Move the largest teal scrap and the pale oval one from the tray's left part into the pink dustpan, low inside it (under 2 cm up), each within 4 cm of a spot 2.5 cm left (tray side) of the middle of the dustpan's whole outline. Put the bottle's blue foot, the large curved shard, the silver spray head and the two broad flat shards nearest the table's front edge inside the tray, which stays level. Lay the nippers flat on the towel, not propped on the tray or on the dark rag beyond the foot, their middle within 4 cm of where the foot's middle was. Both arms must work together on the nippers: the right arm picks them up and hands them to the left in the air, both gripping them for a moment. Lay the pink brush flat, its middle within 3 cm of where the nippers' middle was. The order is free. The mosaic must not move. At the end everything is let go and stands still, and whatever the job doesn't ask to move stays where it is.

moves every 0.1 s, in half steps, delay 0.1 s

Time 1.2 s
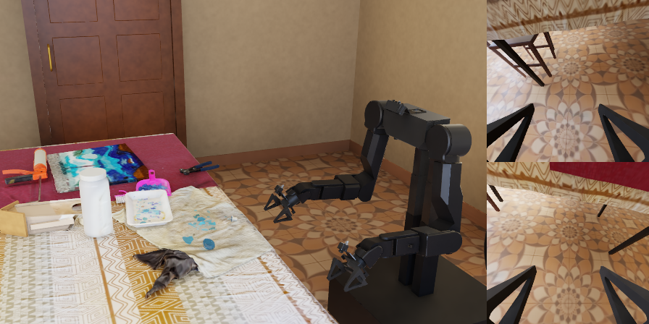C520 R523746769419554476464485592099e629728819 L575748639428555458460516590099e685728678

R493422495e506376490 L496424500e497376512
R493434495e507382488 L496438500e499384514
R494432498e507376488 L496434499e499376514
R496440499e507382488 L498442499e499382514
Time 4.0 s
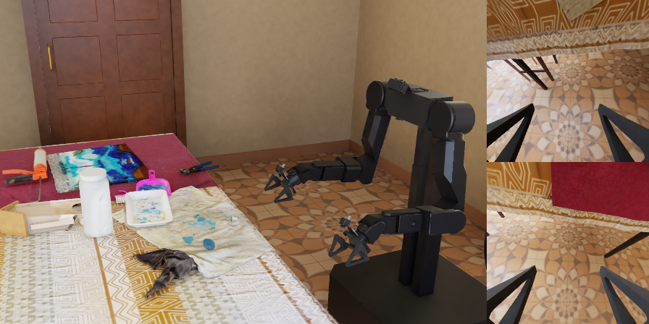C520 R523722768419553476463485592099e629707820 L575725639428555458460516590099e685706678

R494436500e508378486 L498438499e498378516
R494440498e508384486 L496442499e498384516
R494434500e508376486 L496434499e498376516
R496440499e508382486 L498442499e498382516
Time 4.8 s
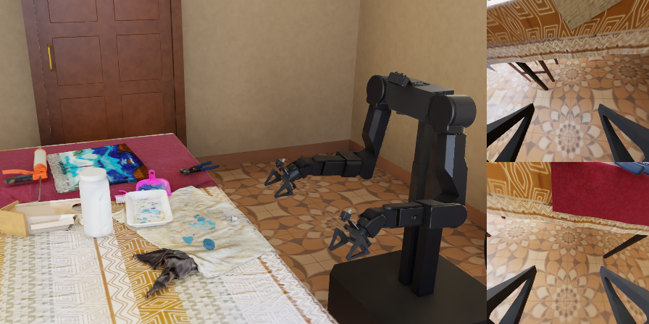C520 R523717768419554476463485592099e629701820 L575719639428555458460516590099e685701678

R493440497e508384486 L496442499e498384516
R494432500e508376486 L496434499e498376516
R496440499e507382488 L498442499e498382516
R494432498e508374486 L498434499e498374516
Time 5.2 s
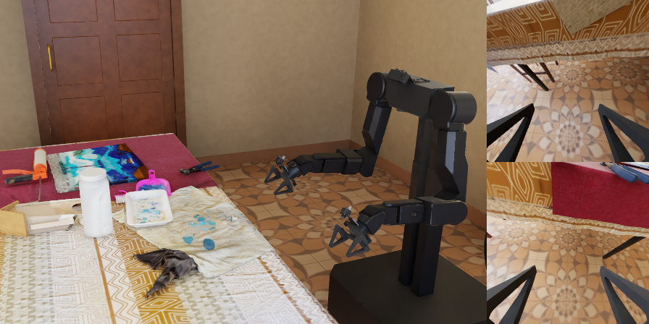C520 R523713768419553476463485592099e629698820 L575716639428555458460516590099e685697678

R496438500e508380486 L498440499e498380516
R494430498e508372486 L496430499e498372516
R494436500e508378486 L498438499e498378516
R494440498e508384486 L496442499e498384516
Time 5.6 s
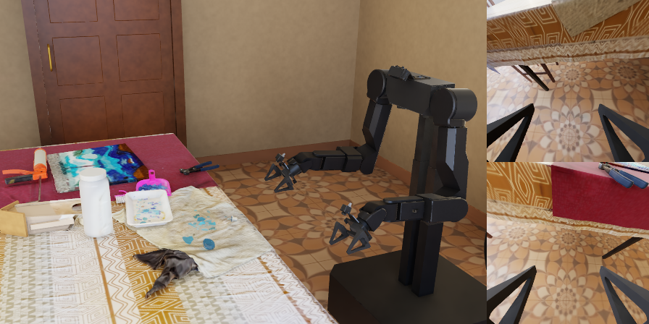C520 R523711768419554476463485592099e629695820 L575713639428555458460516590099e685694678

R494434500e508376486 L496434499e498376516
R496440499e508382486 L498442499e498382516
R494432500e508374486 L498434499e498374516
R496438500e507380488 L498440499e498380516
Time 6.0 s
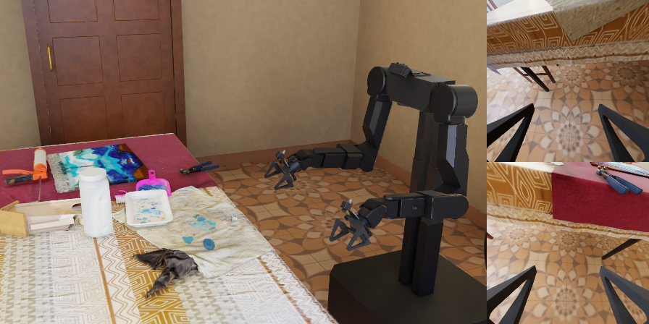C520 R523708768419553476463485592099e629692820 L575710639428555458460516590099e685692678

R494430498e508372486 L496430499e498372516
R494436498e508378486 L498438499e498378516
R494440498e508384486 L496442499e498384516
R494434500e508376486 L496434499e498376516
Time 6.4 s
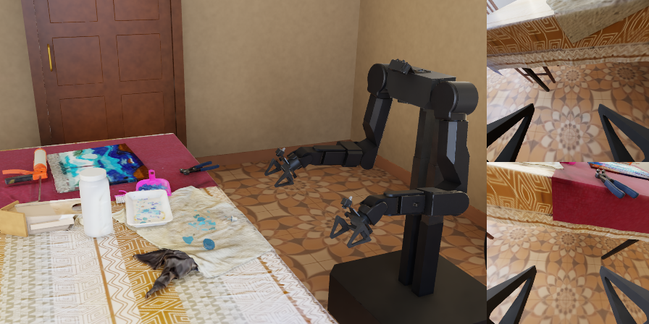C520 R523704768419553476463485592099e629689820 L575707639427554458460516590099e685688678

R496440500e507382488 L498442499e498382516
R494432498e508374486 L499434497e498374516
R496438500e507380488 L498440499e498380516
R494430498e508372486 L496430499e498372516
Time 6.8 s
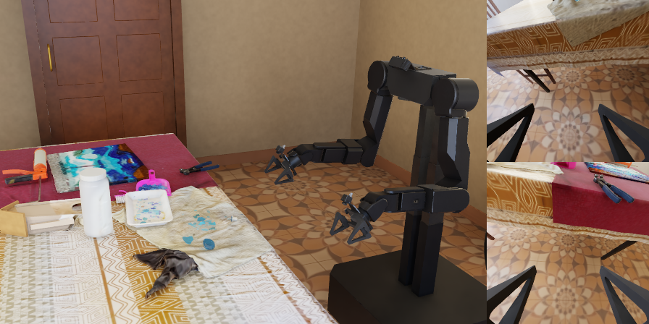C520 R523701768419553476463485592099e629686820 L575704639428555458460516590099e685685678

R494436498e508378486 L498438499e498378516
R494440498e508384486 L496442499e498384516
R494434498e508376486 L496436499e498376516
R496440499e508382486 L498442499e498382516
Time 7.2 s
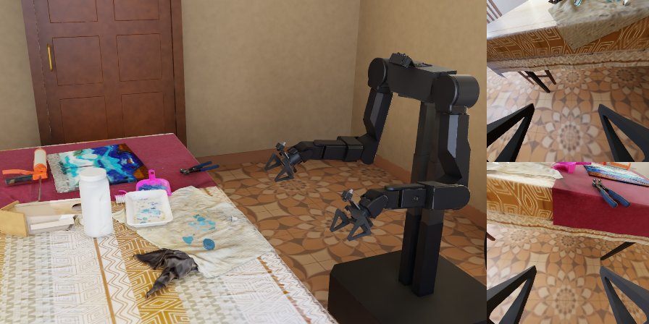C520 R523698768419553476463485592099e629683820 L575701639427554458460516590099e685682678

R494432500e508374486 L498434499e498374516
R496438500e508380486 L499440497e498380516
R494430500e508372486 L496430499e498372516
R494436498e508378486 L499438497e498378516
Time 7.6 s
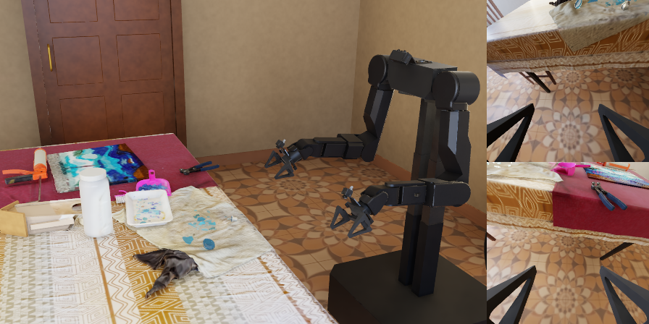C520 R523696768419553476463485592099e629680820 L575698639428555458460516590099e685680678

R494440498e508384486 L496442499e498384516
R494442500e508384486 L497444497e498384516
R496450499e508390486 L498452499e498390516
R496456499e507396488 L499458497e498396516
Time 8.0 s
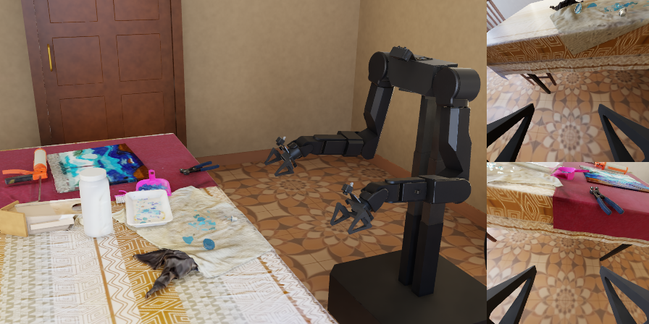C520 R523692768418552476463485592099e629677820 L575695639427554458460516590099e685677678

R498464499e507402488 L500464500e498402516
R498468499e507408488 L500466500e497408514
R501468498e507414488 L499466502e497414514
R501468498e507420488 L499468502e497420514
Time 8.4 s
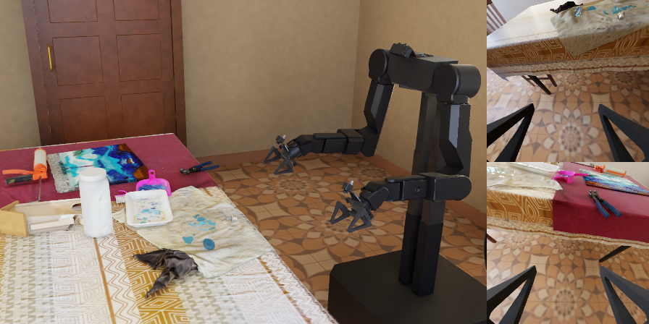C520 R523691768418552476463485592099e629674820 L575694638427553458460517590099e685673678

R500468500e506426490 L499468504e497426514
R501468498e506432490 L499468504e497432514
R501468498e506438490 L499466502e498438510
R502466494e506444490 L501466498e499442508
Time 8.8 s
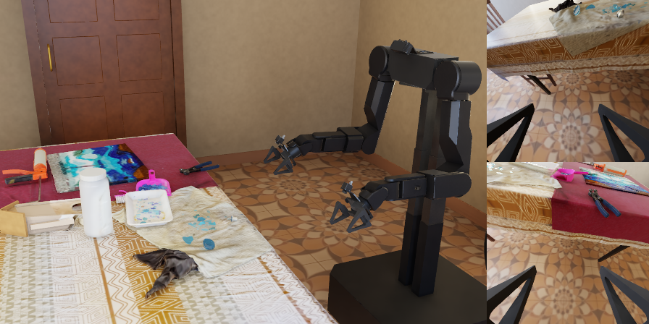C520 R522691769418552476463484592099e629671819 L574694639427554458461517590099e685671678

R501466496e505448493 L501464498e500448506
R502466501e503454497 L502466501e500454504
R502468501e503458499 L500466500e501458503
R501470498e503464499 L500468500e499464502
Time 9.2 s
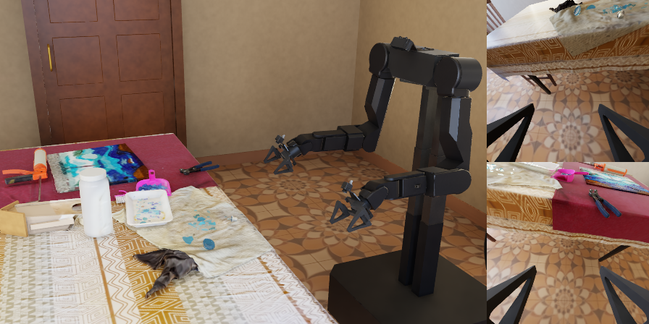C520 R522690768418553476463484592099e629668818 L575693639427554458461517590099e685668679

R501476498e501470498 L500474500e499470502
R501482498e503476499 L500478500e499476502
R501488498 L500484500
R503494499 L500492500
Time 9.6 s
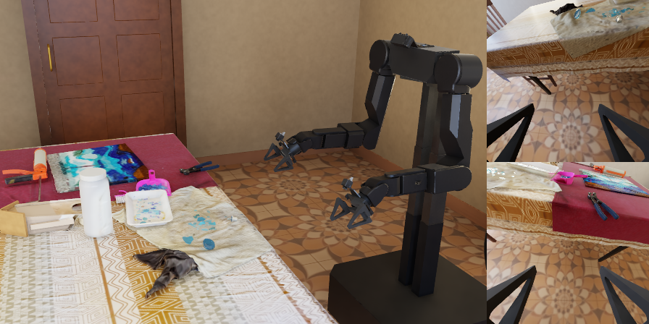C520 R522688769418553476463484592099e629666818 L575690639427554458461517590099e685665679

L498494499
hold
hold
R527470508504492491500 L516476513501512492500
R554444521506486479500 L535454527504524484500
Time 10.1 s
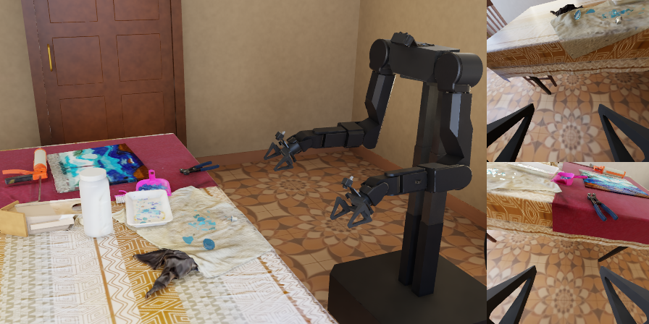C520 R525689768423559475460486591099e630664820 L575691641429559462464516592099e686664677

R561406535508484486500 L548422521499528487500
R553396551511484489500 L552420514495528485500
R556398544509482488500 L546422520496530488500
R558402538509482488500 L545424522497530486500
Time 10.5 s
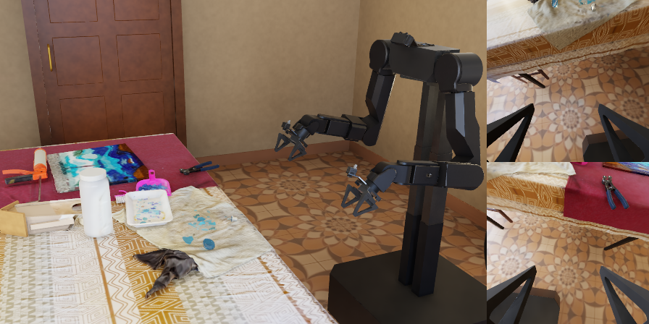C520 R539674773439573469447491584099e631662829 L584680648431570481487514598099e693660670

R560406539510484487500 L551426518498528484500
R558408538511484487500 L548426519497528486500
R559408536511482487500 L548428521497528486500
R557408535509482488500e426390645 L547430523499528487500
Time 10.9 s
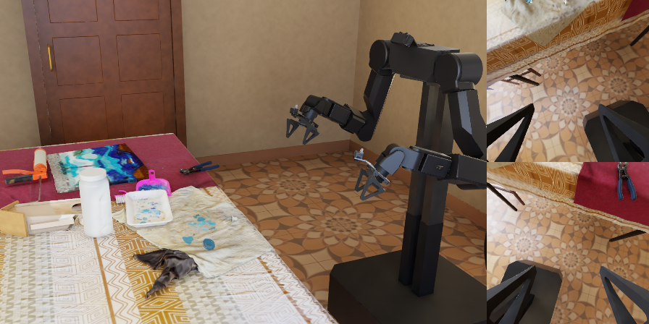C520 R554661779459585467436498577099e626653843 L594669654440580497509510599099e698654660

R552404538510482491500e392326685 L544426519497528486500
R561410546525472491500 L542426519497528486500e513424408
R536438517513480499500 L530426516495528490500e507414402
R515472495502490505500e466432532 L533440515490528487500
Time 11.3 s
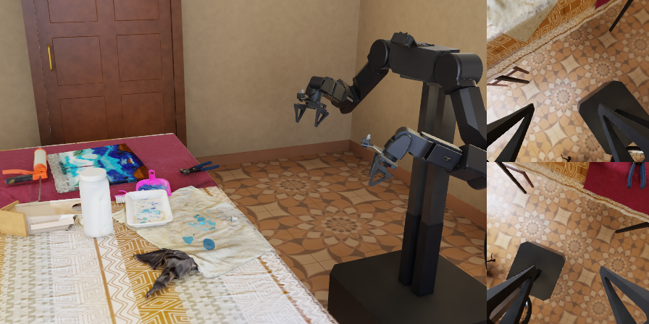C520 R563646786469590470429500571099e613630865 L604657659452587510529505596099e700645648

R507496492e473446524 L522452521497520492500
R505490509507494503500 L510470519498512499500e500442451
R501486503 L510472508496510499500e505426439
R505490498e479454515 L524474505495516491500
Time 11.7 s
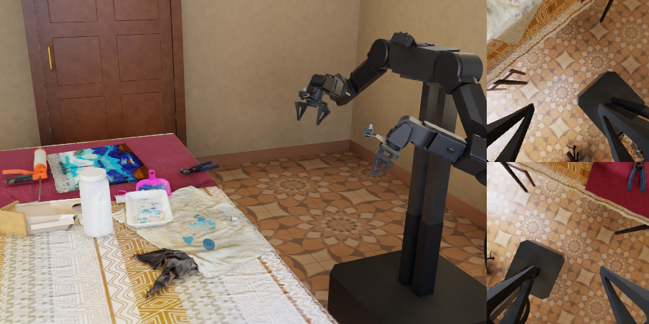C520 R563646785470590469429501570099e610623869 L607652662457589515536502593099e700636639

R503492499e473442519 L511470511497512497500
R500494511507498503500 L508476512499510497500e498444463
L509478510498510499500e499430454
R501500496e479456511 L516480498491510496500
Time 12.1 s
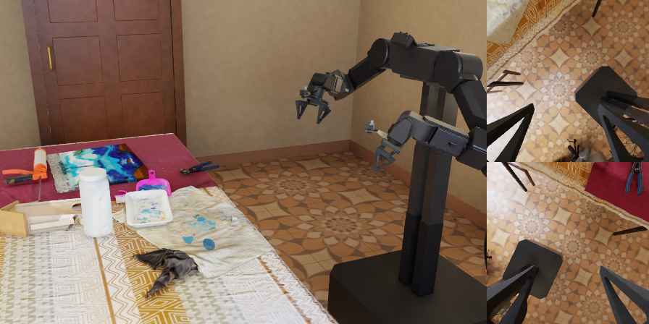C520 R563645786469590470428499569099e607617871 L609649664462590518542499591099e700628632

Re475446514 L511482511499510497500
R500496511 L508480514501510498500e495446470
R499496504 L506482507498506499500e494434465
L509488495492504499500
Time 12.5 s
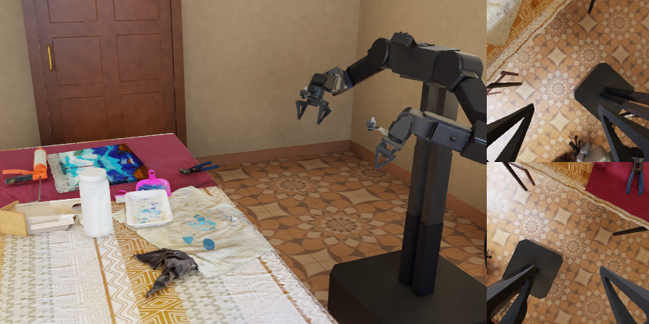C520 R564645785469590470428499569099e605612872 L611646664465592519546499589099e700619627

Re487472506 L504494506
Re487472506 L503494510
R498496506 L502494507
L502494507
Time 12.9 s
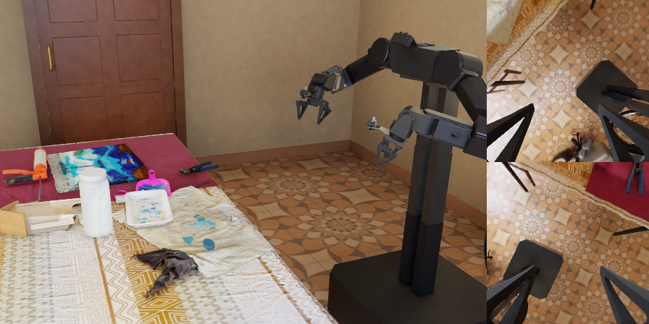C520 R564645785469590469428499569099e604610873 L611646664465592518546500589099e700615625

L500494504
L500494500
L501496498
hold
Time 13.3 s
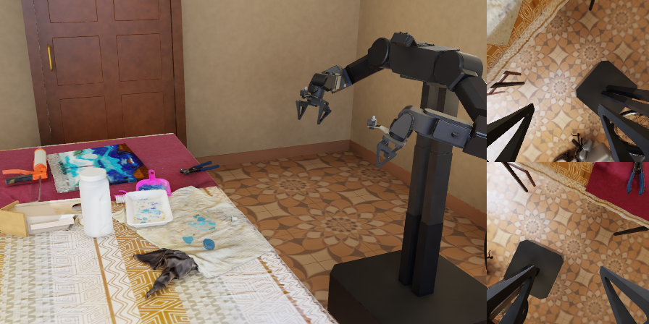C520 R564645785469590469428499569099e604610873 L611646665465592519547500588099e700615625

hold
hold
B505500499
B510500499
B515500500
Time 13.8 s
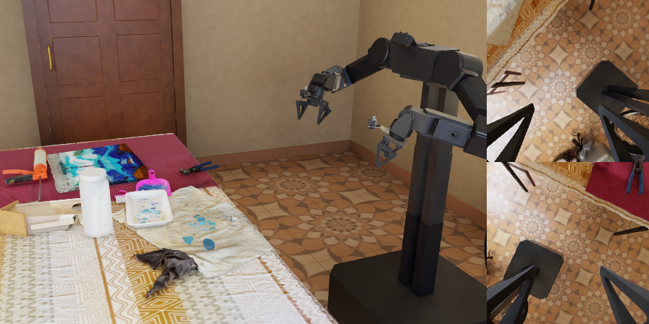C520 R563645785469590469428499570099e603610873 L611646665465592519547500588099e699615624

B518500500
B520500500
B520500500
B520500500
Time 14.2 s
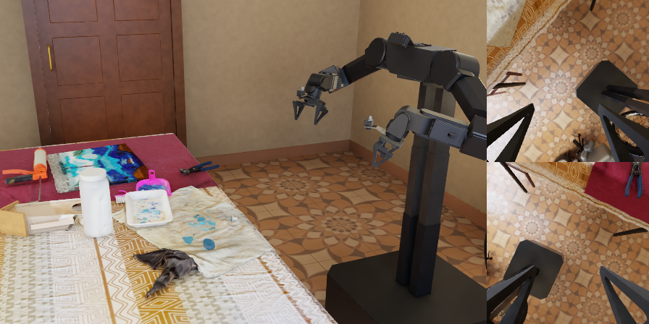C520 R559645783469590469428499570099e599610871 L607646663465592519547500588099e695615623

B520500500
B520500500
B520500500
B520500500
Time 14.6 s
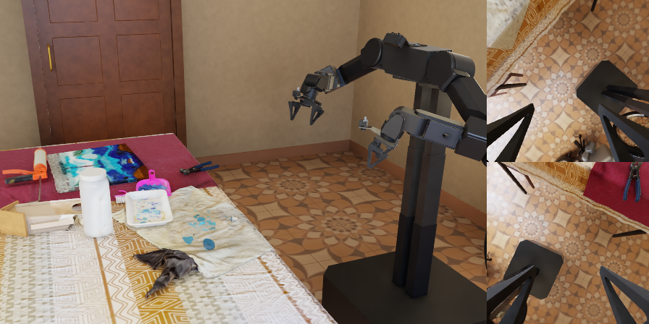C520 R554645782469590469428499570099e594610869 L602646661465592519547500588099e691615621

B520501500
B520501500
B520501500
B520501500
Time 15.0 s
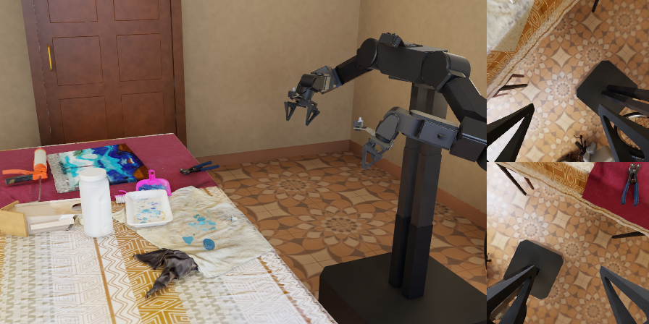C520 R550645780469590469428499570099e590610868 L598646660465592519547500588099e687615619

B521501500
B521501500
B521500500
B520500500
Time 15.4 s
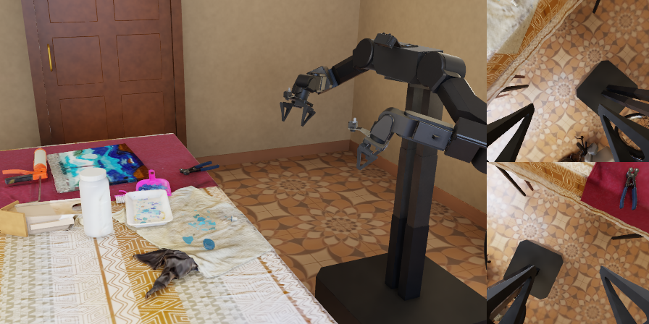C520 R546645778469590469428499570099e586610866 L594646658465592519547500588099e682615618

B520501500
B520501500
B520501500
B520501500
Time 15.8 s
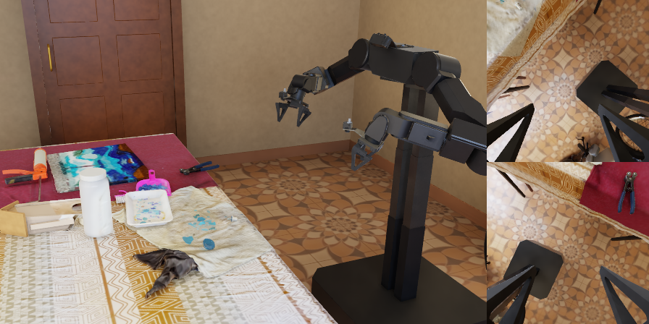C520 R541645776469590469428499570099e581610864 L589646656465592519547500588099e678615616

B520501500
B520501500
B520500500
B520500500
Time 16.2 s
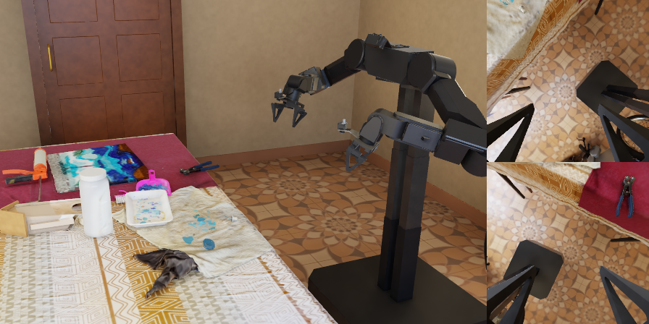C520 R536645774469590469428499570099e576610862 L584646654465592519547500588099e672615614

B520501500
B520501500
B520501500
B520501500
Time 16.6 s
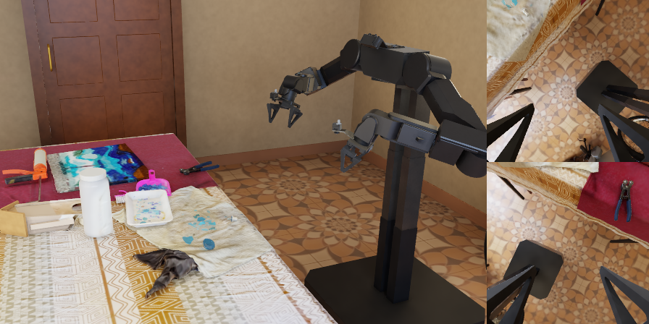C520 R532645773469590469428499570099e572610860 L580646652465592519547500588099e668615612

B521501500
B521500500
B521500500
B520501500
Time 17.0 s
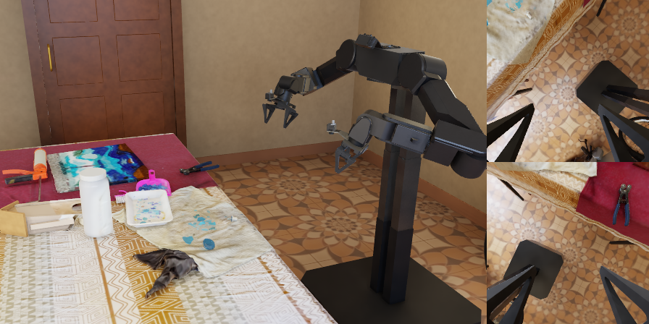C520 R527645770469590469428499570099e567610858 L574646650465592519547500588099e663615610

B520501500
B520501500
B520501500
B520501500
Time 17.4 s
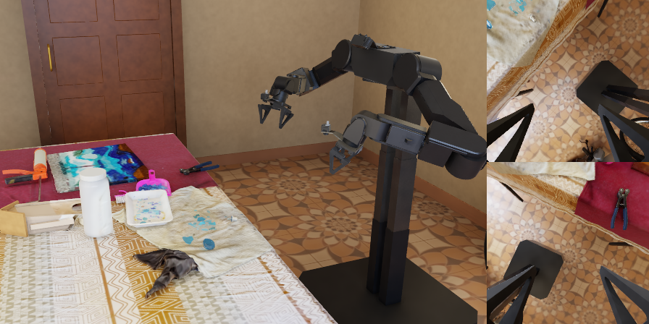C520 R523645769469590469428499570099e562610857 L570646648465592519547500588099e659615608

B520500500
B520500500
B520501500
B520501500
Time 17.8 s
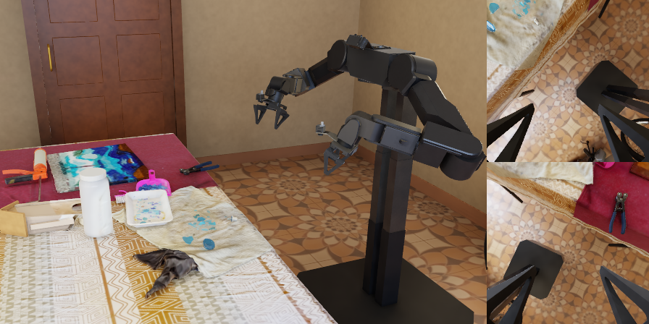C520 R518645767469590469428499570099e558610855 L566646647465592519547500588099e654615606

B520501500
B520501500
B520501500
B520501500
